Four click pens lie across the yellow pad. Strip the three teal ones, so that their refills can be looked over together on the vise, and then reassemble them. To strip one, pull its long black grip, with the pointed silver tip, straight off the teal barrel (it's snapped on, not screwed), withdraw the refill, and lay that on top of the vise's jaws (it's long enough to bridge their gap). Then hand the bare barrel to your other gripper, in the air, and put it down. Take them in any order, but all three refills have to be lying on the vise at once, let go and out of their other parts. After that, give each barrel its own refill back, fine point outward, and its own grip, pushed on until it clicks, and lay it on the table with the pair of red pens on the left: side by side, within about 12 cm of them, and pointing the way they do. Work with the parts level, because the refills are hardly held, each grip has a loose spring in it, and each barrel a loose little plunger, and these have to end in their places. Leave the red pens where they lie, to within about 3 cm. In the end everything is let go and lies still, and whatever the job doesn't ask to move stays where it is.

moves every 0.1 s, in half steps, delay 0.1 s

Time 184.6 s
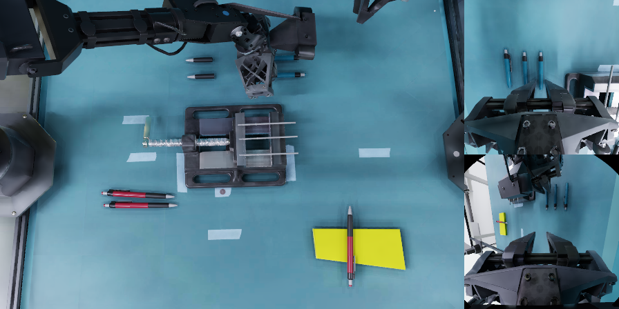C576 R550664349467581452499550587026 L513698337533594499501499400020

L504420502
L509394500
L512382499504500493500
L502396474504500493500
L495410448504500493500
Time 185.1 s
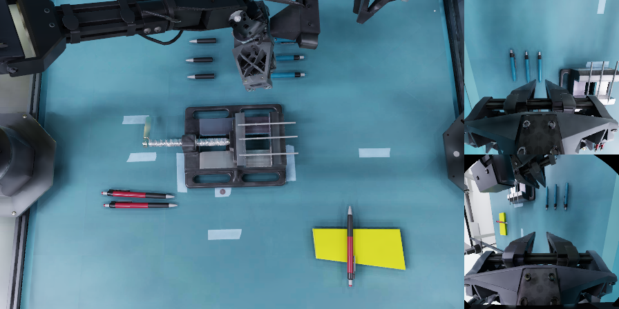C576 R550664349467581452499550587026 L512684336532595499501499400020

R492506503504500500500 L487438417
R485512503507500499500 L479464392
R462528508518500500500 L477478384
R443544506525500499500 L476486386
R426560509532500499500 L481492407
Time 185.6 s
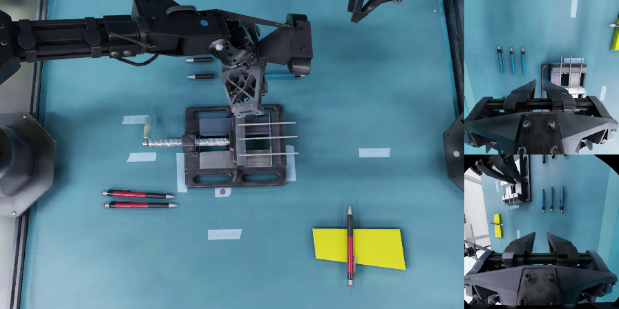C576 R545666351466586461499541591026 L507678317533594500502499400020

R418570510536500501500 L484498426
R417574513537502499500 L489502456
R418576514537502499500 L496500478
R425572515535502498500 L501496489
R428570512532500499500 L504492493
